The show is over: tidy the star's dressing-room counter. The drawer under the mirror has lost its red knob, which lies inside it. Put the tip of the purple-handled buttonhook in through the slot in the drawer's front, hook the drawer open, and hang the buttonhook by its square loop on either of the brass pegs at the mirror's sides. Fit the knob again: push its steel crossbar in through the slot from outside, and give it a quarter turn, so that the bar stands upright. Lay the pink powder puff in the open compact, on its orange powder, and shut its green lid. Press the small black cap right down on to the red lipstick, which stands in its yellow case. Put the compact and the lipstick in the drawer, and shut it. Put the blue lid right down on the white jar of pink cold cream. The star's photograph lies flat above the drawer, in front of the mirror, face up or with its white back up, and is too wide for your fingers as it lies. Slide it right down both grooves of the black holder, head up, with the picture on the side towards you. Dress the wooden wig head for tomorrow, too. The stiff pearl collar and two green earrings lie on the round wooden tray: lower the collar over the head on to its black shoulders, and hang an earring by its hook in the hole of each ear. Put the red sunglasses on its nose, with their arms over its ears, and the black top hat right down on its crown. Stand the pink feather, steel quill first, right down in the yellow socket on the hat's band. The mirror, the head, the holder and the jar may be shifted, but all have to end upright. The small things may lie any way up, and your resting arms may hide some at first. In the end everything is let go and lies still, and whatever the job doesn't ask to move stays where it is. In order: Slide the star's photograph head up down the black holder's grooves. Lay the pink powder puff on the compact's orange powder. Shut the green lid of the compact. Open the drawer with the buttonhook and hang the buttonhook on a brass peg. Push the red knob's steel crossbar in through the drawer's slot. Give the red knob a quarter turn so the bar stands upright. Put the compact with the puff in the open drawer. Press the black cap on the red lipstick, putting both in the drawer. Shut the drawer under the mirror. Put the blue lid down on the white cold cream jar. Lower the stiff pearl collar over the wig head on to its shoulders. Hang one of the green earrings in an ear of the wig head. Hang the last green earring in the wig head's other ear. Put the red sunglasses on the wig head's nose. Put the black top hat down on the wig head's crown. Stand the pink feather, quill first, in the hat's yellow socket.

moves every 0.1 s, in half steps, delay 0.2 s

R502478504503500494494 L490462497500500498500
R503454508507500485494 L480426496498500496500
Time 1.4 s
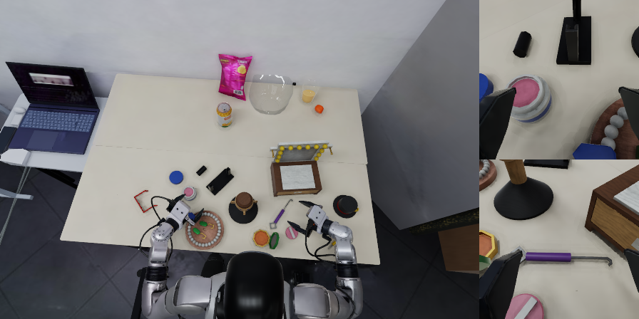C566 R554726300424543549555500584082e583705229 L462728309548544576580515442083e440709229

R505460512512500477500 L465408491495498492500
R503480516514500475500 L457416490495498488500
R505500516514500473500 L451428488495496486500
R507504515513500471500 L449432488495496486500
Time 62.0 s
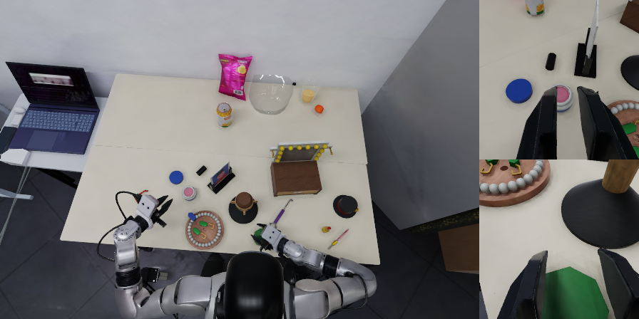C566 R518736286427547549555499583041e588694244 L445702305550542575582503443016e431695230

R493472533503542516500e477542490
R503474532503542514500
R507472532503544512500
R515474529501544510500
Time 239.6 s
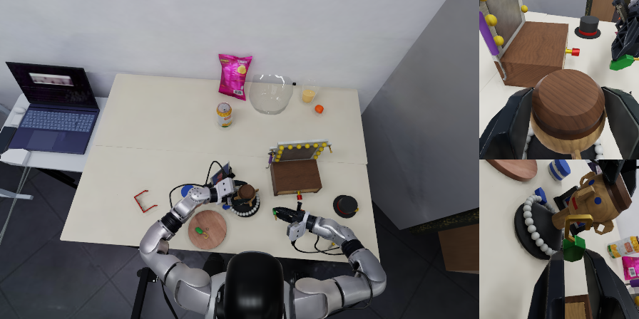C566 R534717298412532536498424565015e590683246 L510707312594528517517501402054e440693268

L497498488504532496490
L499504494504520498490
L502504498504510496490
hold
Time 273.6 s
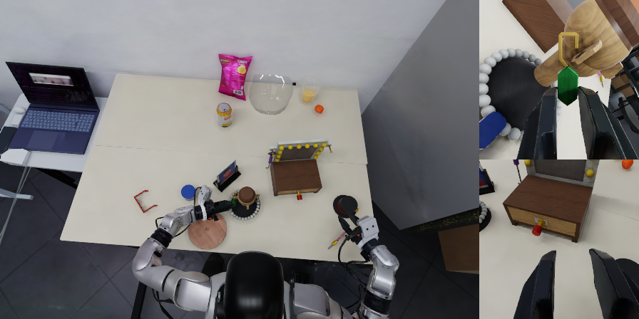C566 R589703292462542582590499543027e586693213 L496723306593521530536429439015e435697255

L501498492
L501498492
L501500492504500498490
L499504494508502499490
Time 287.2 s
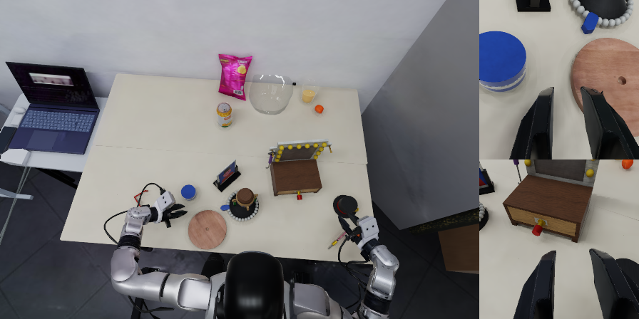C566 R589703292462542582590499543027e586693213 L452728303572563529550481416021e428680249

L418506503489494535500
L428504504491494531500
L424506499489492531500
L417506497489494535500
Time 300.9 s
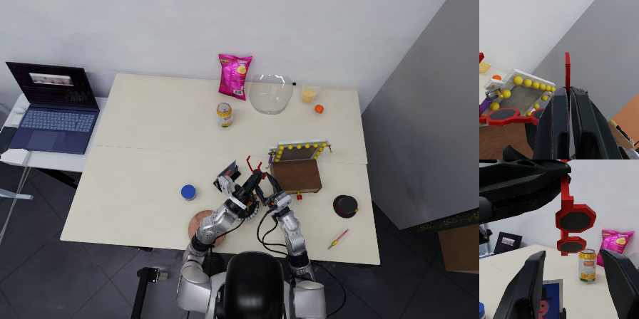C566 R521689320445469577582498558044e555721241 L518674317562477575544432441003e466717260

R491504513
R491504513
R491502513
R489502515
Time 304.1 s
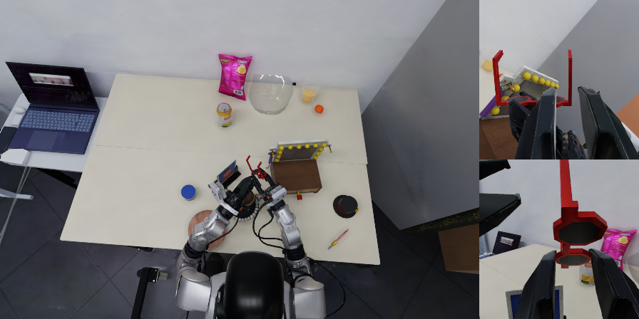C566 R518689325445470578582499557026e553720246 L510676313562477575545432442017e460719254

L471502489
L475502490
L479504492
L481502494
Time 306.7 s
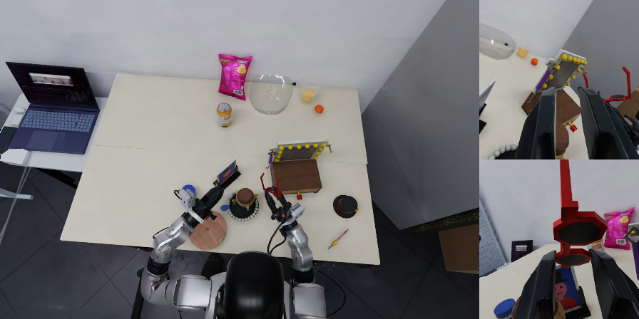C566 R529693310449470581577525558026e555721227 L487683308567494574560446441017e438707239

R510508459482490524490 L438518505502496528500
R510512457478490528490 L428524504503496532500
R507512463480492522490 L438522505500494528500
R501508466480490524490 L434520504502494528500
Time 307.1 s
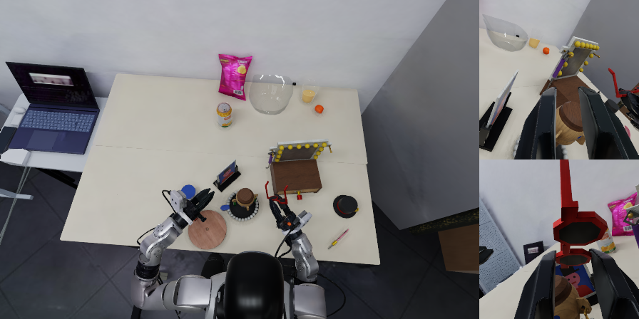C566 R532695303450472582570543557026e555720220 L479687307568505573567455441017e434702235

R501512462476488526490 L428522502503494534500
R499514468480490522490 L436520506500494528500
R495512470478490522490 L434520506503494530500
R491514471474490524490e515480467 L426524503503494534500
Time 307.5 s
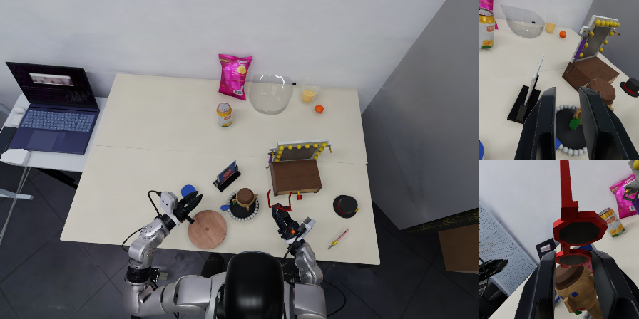C566 R533697297450475583560559554026e555717213 L469692306566517573574468441017e432698232

R492512475478492520490e518482472 L434520504503494530500
R488510475478490522490 L432516504503494532500
R484512475474488528490 L424520505503496536500
R484512477478488522490 L434518504503494530500
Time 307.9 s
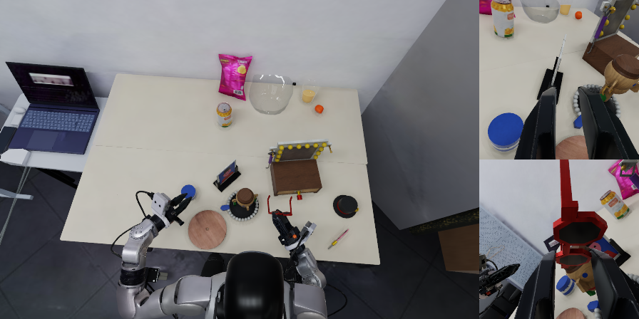C566 R533699293449480584551571548026e557715208 L461696305562528573578480441017e430694230

R478514480474488522490 L430516504505494530500
R474516480470488523490 L424520503505494534500
R478514482476488520490 L434516504503494530500
R471514485474486522490 L460504506504496518500
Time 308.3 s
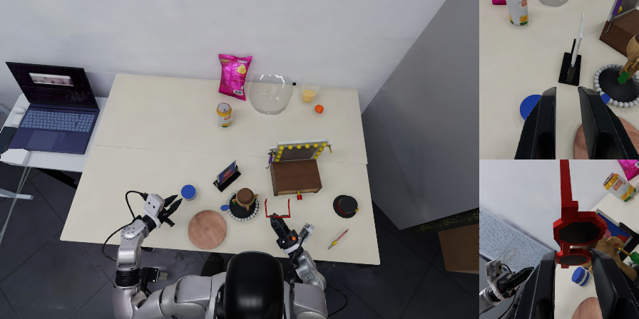C566 R530701290448484584539583540026e558714207 L452700305556538573581493441017e430691229

R465518485470484525490 L480496504503496508500
R453522486462482529490 L484496503502496504500
R447524489461480532490 L486496503
R437522494461478532490 L486494503
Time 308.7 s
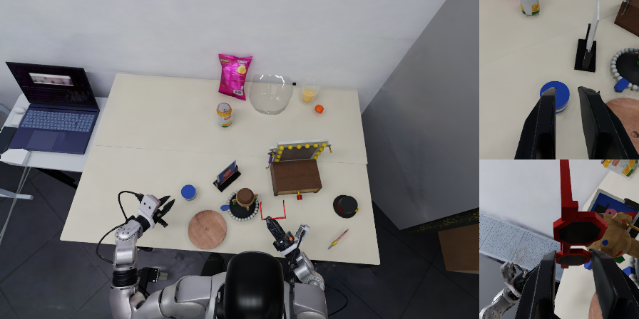C566 R526703289444490582526592529026e558714207 L447702305552542574581501442017e429690228

R432524498461478532490 L490494503
R434522506468482525490 L494496501
R445522511476486518490 L496498500
R455520512481490514490
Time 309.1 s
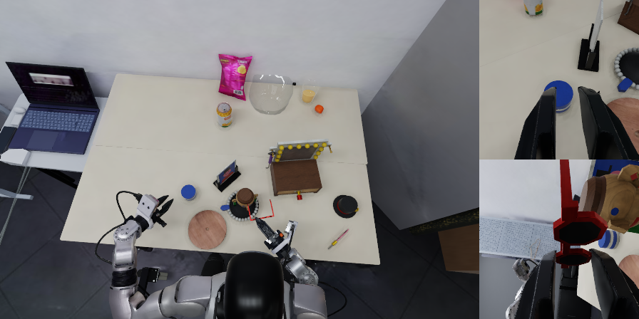C566 R516706289437495577508599512026e556717211 L446702305551542575582502443017e429689228

R465518509485492511490
R475516508489494507490
R483514508492494505490
R487514507496496502490
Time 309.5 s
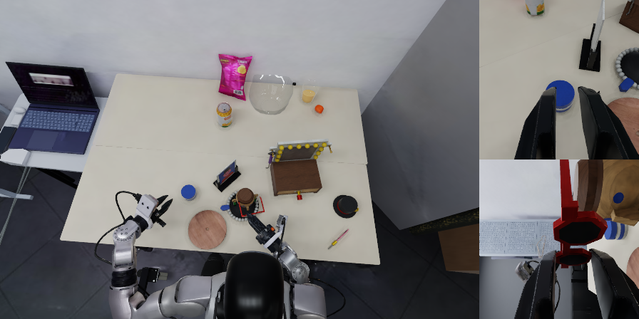C566 R510708293434497575501600504026e552719217 L445702305550542575582502443017e429689228

R489514507496496502490
R489512507
R489512509
R490510505e482502504
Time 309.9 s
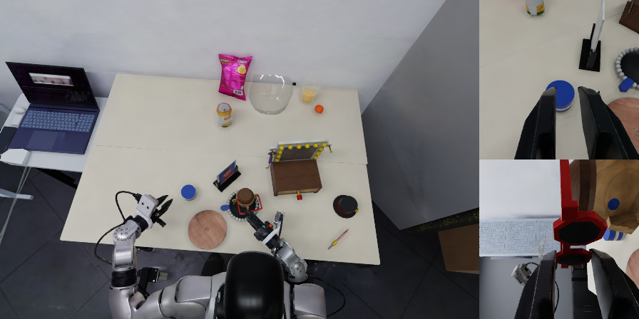C566 R509710295433498574500600503026e552720220 L445702305551542575582502443017e429689228

R492508499e484502497
R493506495
R497510492
R495506492
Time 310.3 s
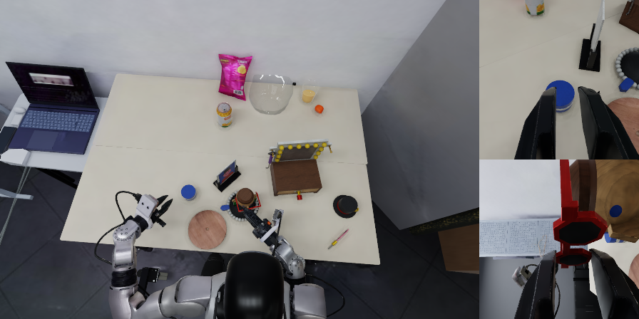C566 R508710297433497574499600503026e550721221 L445702305551542575582502443017e429689228

R495506492
R495504494
R496502496
hold
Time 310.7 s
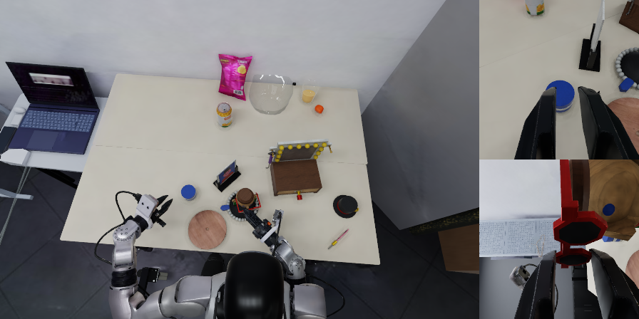C566 R508711296433498574500600502026e550721221 L445702305551542575582502443017e429689228

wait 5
R497502508
R496504518
R494508523500502500490
R496512520
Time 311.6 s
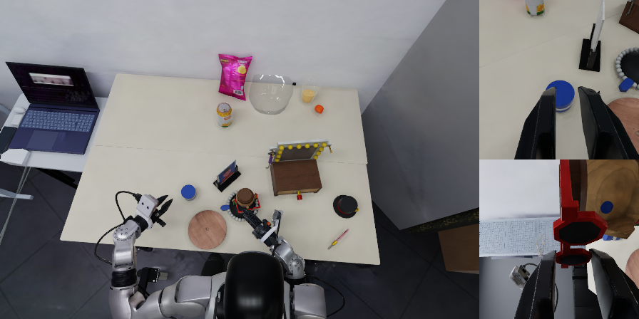C566 R507711297432498573499600502026e550721221 L445702305551542575582502443017e429689228

R499518514
R501518508
R500514504e486500497
R502514502e484500497
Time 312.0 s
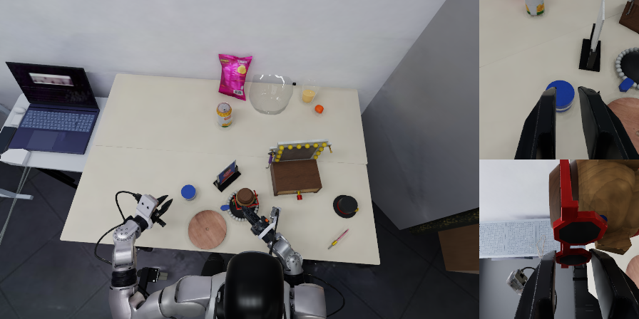C566 R506713299432498574498600501026e549721224 L445702305551542575582502443017e429689228

R504514502
R504518502
R502520502
R502520502
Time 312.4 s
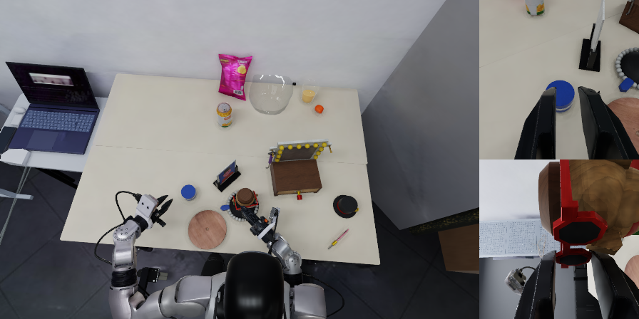C566 R506714299432496573497600502026e547721223 L445702305551542575582502443017e429689228

R504518502496502496490
R504518502493502495514
R504518502493502495510
R504518502493502495508
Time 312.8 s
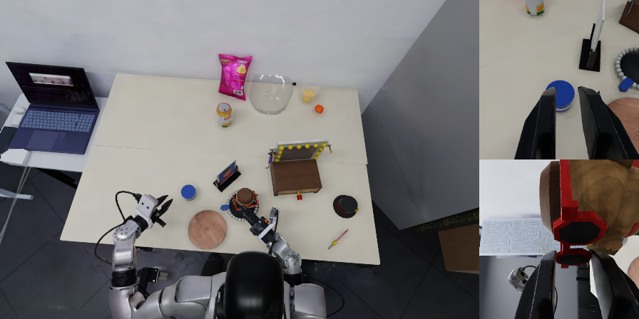C566 R506714299432494573496600504026e547721223 L445702305551542575582502443017e429689228

R502504504
R502502502
hold
hold
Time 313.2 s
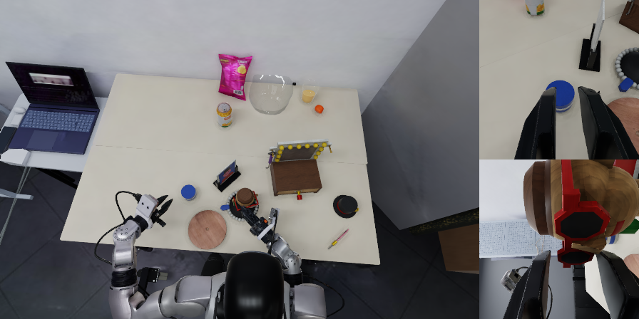C566 R506717299432498574498600501036e547721223 L445702305551542575582502443017e429689228

hold
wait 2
R519498482
R537500463
R554502451503502492540
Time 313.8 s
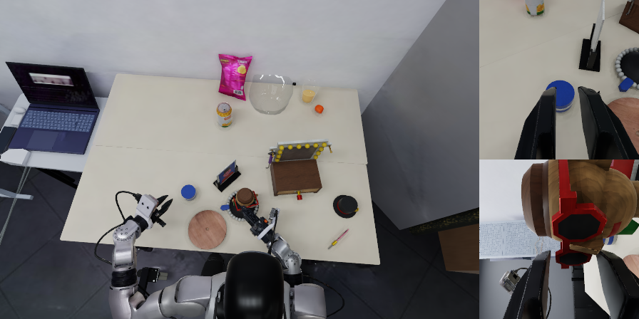C566 R506717299433499574499600501036e548721222 L445702305551542575582502443017e429689228

R562498452509502483540
R553498463508502481534
R558500471510504477514
R566504474509506471505e527478467
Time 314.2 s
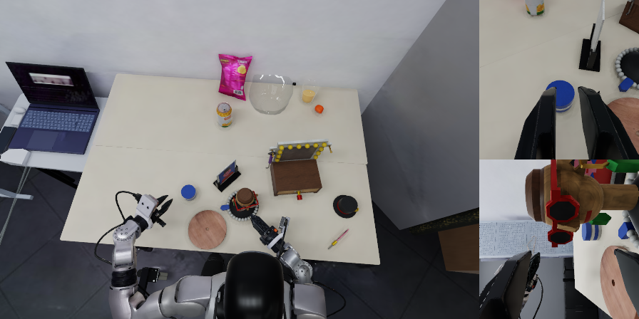C566 R516719292434503575507600501072e553718214 L445702305551542575582502443017e429689228

R561508481508504473500
R565510482509506471500
R573514482509506467500
R563512484506506471500
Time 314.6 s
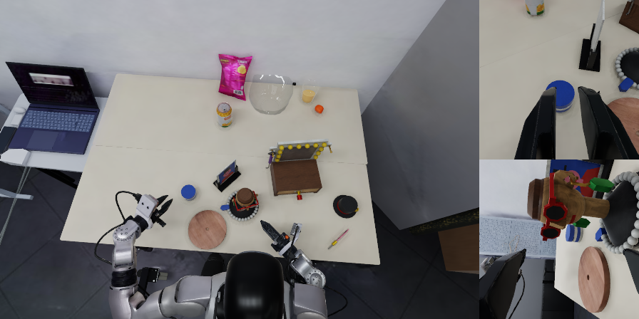C566 R525720287436509576522597506081e558715209 L445702305551542575582502443017e429689228

R565510490507506469500
R573512489509506467500
R565514490506506471500
R572514492506506471500
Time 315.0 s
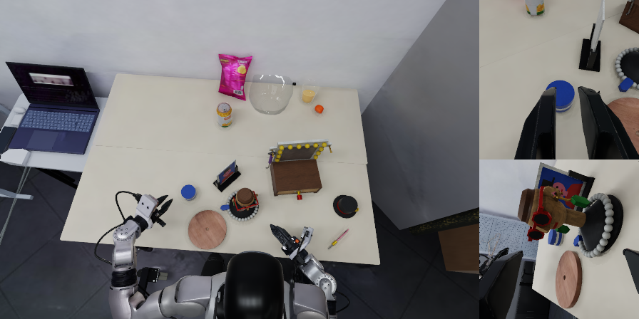C566 R536721285440516578538592510081e563711205 L445702305551542575582502443017e429689228

R580518493507508467500
R572518494503508470500
R576518497505510469500
R586516498507510465500
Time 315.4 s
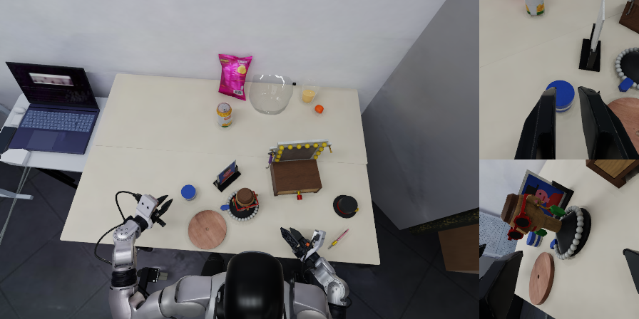C566 R546723283445522580553583514081e567707203 L445702305551542575582502443017e429689228

R578518499505510469500
R580516501505510467500
R587516502507510465500
R578514501505508469500
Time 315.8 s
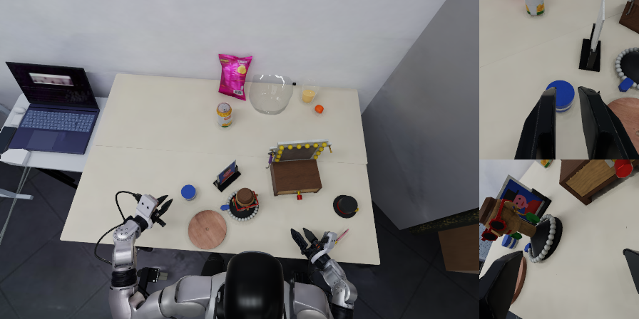C566 R557725283451527583567573515081e569705202 L445702305551542575582502443017e429689228

R583514503505510467500
R591514506507510463500
R581512507505510467500
R585512509505510467500
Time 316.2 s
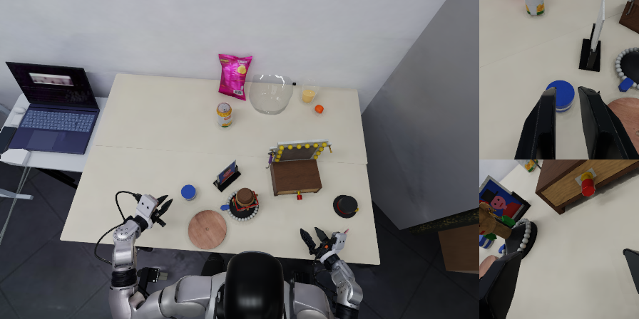C566 R568727284458531585578560516081e571703203 L445702305551542575582502443017e429689228

R589512510507510465500
R585510509507510467500
R585510511507510467500
R592510514507510465500
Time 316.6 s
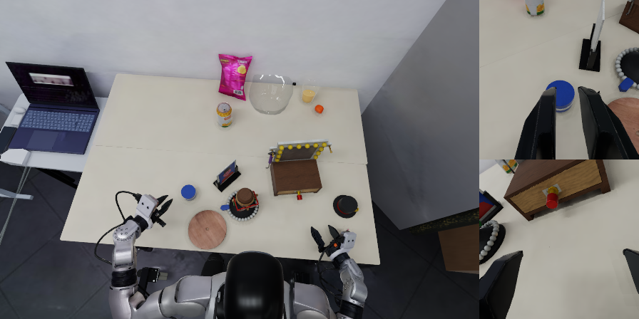C566 R579729286467534588588545515081e573703205 L445702305551542575582502443017e429689228

R583510513505508467500
R583512511503508468500
R583512513505508467500
R584510515505510467500
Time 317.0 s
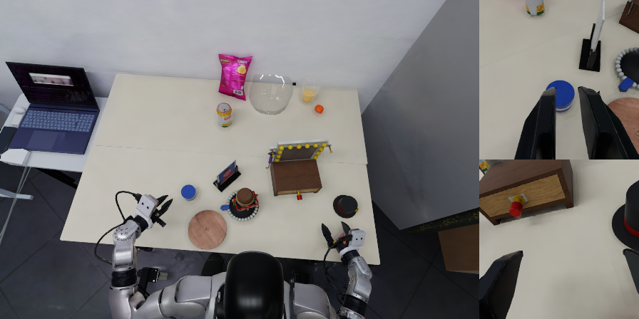C566 R591731289476534591595529515081e576704209 L445702305551542575582502443017e429689228

R573510514504510472500
R561506511502508478500
R553502509502506482500
R545502506501506484500
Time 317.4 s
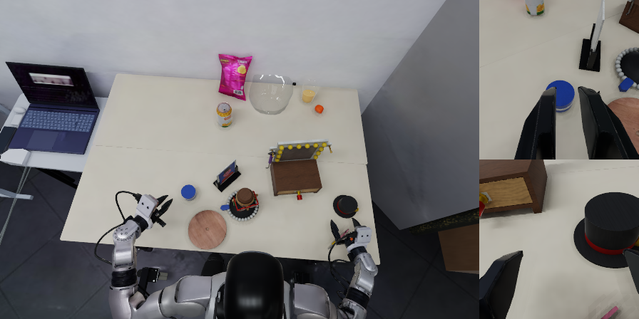C566 R601732293484534593598514512081e578706214 L445702305551542575582502443017e429689228

R541500504501506486500
R536498503501504488500
R534496503501504490500
R534496503501504490500
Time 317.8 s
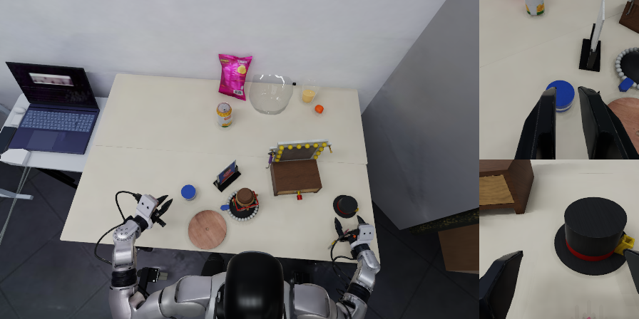C566 R605733295487534593599507511081e579706218 L445702305551542575582502443017e429689228

R532496503501506490500
R530496501501506490500
R524496498499504492500
R522494496499504494500
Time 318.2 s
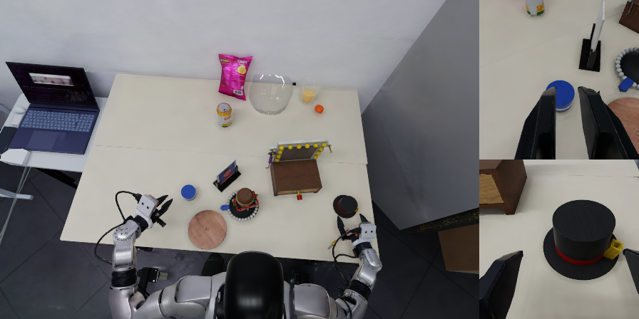C566 R608734297489534594599503511081e579707220 L445702305551542575582502443017e429689228

R520492496
R518492496
R518492496
R518492496
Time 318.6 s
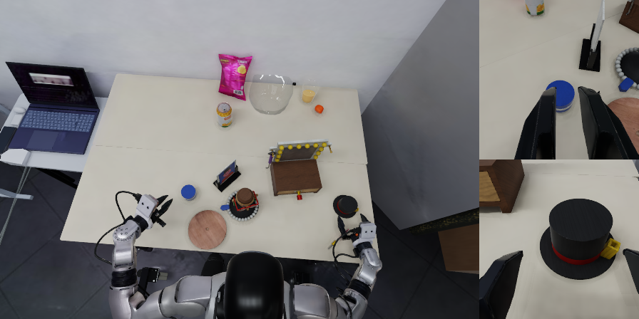C566 R609734297489534593599502511081e579707221 L445702305551542575582502443017e429689228

R516492497
R512492499
R506496499
hold
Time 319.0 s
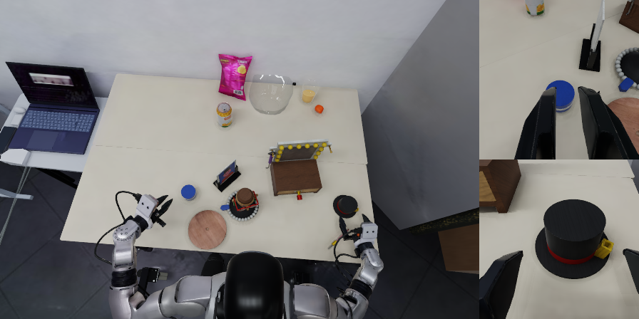C566 R610734296491534594600500510081e580706221 L445702305551542575582502443017e429689228

hold
hold
R500508526
R498516550
R495524559
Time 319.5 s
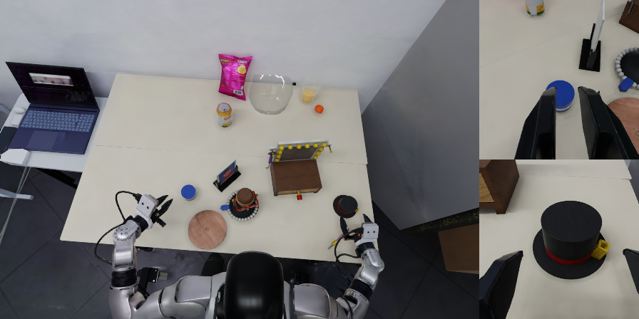C566 R611733297491534594600500509081e580706222 L445702305551542575582502443017e429689228

R494530551
R495528537
R494526527
R493520513
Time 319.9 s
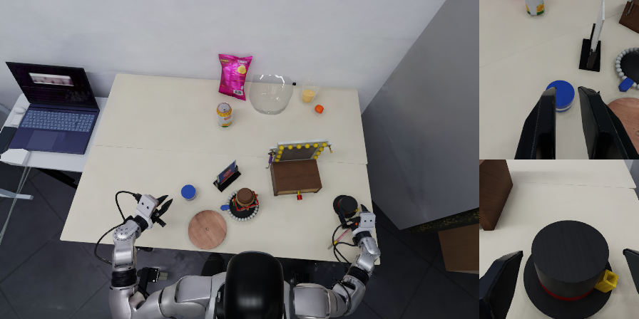C566 R611735307492532594600500509081e580707231 L445702305551542575582502443017e429689228

R491512507
R490506503
R490504503
R490504505500498500460
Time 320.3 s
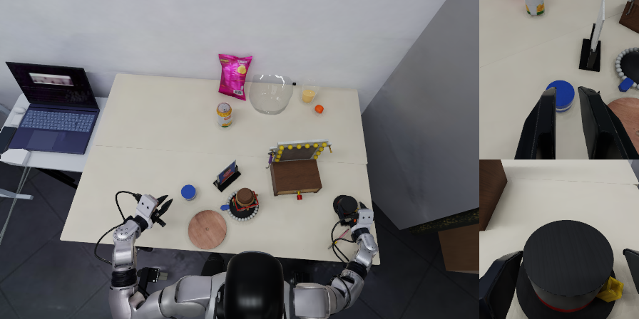C566 R611737309493534594600499508081e580707234 L445702305551542575582502443017e429689228

R490504505500498500460
R492502503500498500460
R494500503500498500460
R496500502500498502460
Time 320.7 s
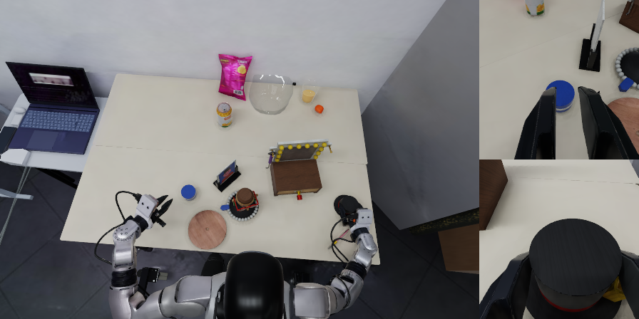C566 R611737309493534594600499508062e580708234 L445702305551542575582502443017e429689228

R498500500500500502460
R500486500
R502470500
R502446500
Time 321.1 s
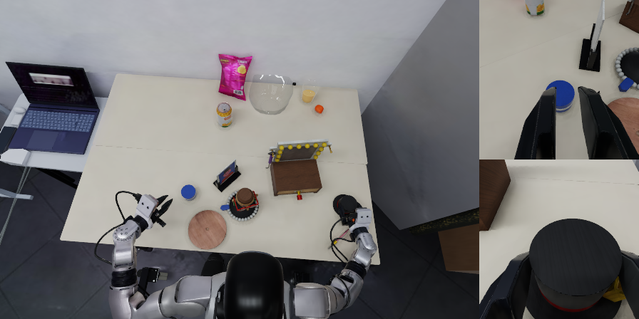C566 R610737309491534594600500509062e580707234 L445702305551542575582502443017e429689228

R504426502
R504442504
R502466504
R506486501
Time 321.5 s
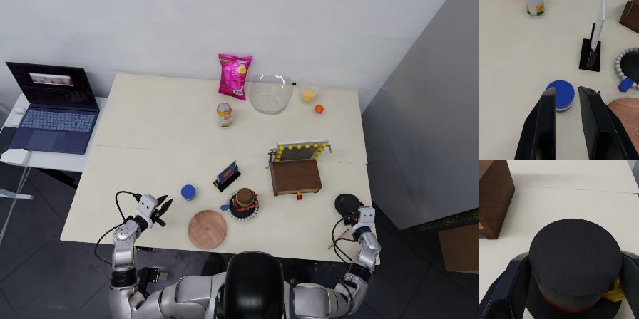C566 R610731309491535593600500510062e582706231 L445702305551542575582502443017e429689228

R508486501
R508488501
R508490499
R506492499
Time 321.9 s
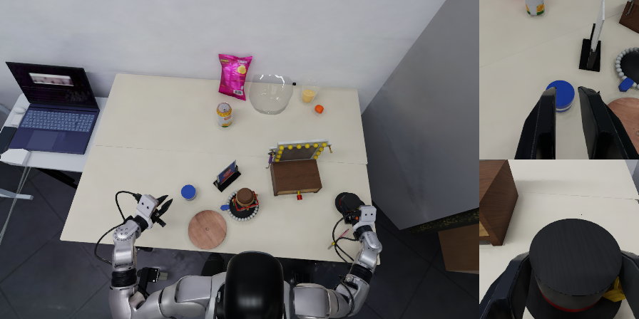C566 R609729309491535593600501510062e582705230 L445702305551542575582502443017e429689228

R504494500
hold
hold
hold
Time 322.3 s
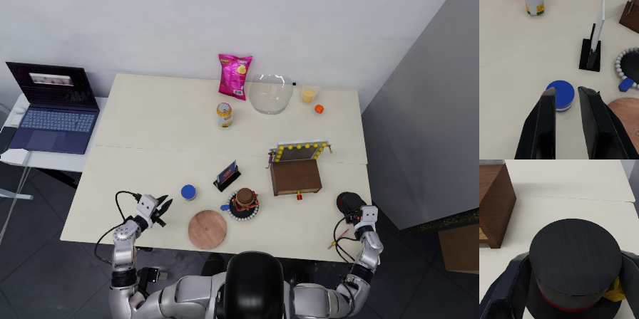C566 R610728309492534594600500509062e583705230 L445702305551542575582502443017e429689228

hold
R466474501500496498490
R430446500500492498490
R398430503500488500490
R390426506502488502490
R400440505500490502490
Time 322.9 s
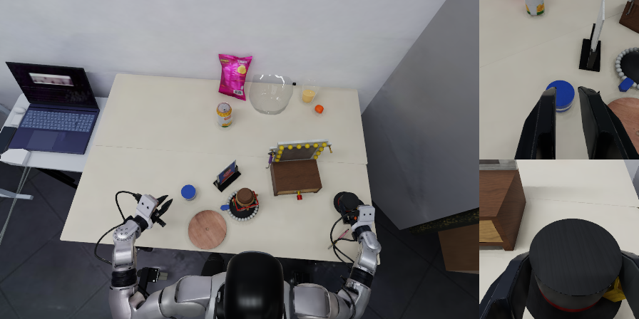C566 R604723309490535593599499511062e583704226 L445702305550542575582502443017e429689228

R412452502500490500490
R424462499498492500490
R426468499498492500490
R424468499498492500490
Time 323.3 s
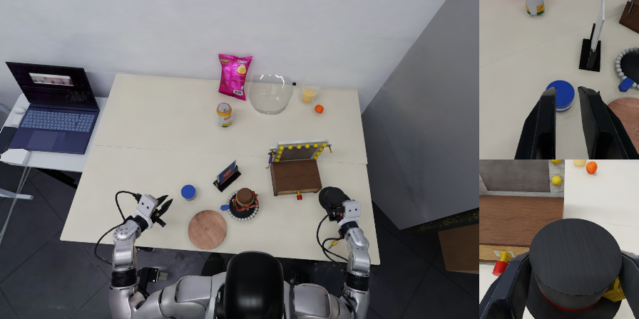C566 R587712310483534593598499518062e583703224 L445702305550542575582502443017e429689228

R426470499498494500490
R424474499498494502490
R421476497496494502490
R423480497496492502490
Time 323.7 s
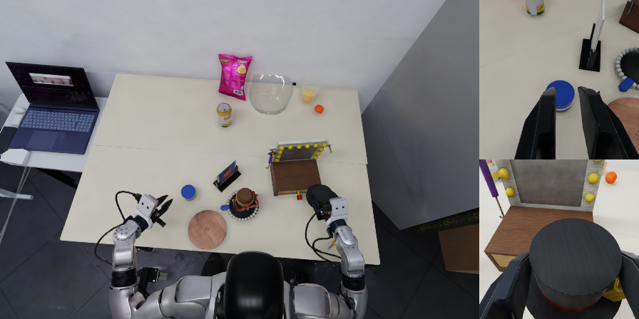C566 R574706310479533592597499523062e583704227 L445702305550542575582502443017e429689228

R417488495494490501490
R417492495494492503490
R417492495494490503490
R415496495492490501490
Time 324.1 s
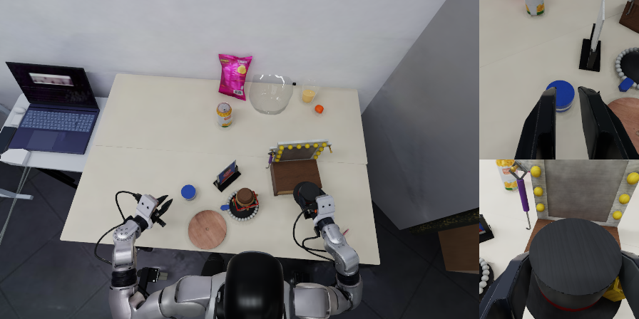C566 R561699311476532591596498526062e582705235 L445702305550542575582502443017e429689228

R413498498492490501490
R411500496492490501490
R413502496492488503490
R411500498492488503490
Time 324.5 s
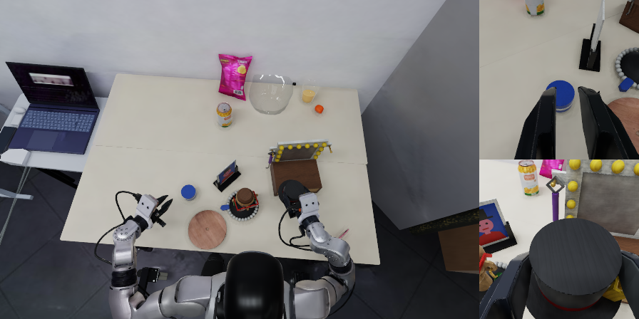C566 R547696311472532590595498531062e580705246 L445702305550542575582502443017e429689228

R411500498494490503490
R412504500492490501490
R412506500492490501490e465484557
R418508501494492499490e466482551
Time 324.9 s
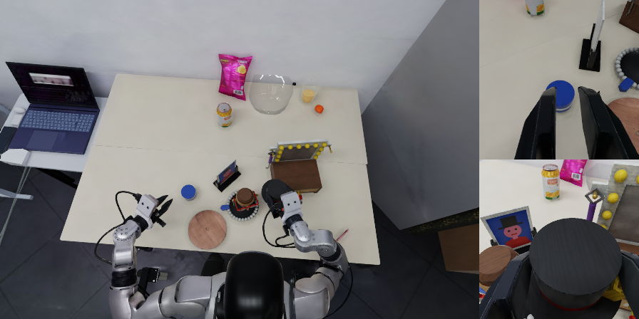C566 R532693310466532588593499537062e576704256 L445702305550542575582502443017e429689228

R444510501494496499490
R454512502496496498490
R460510504
R458508504500496500490
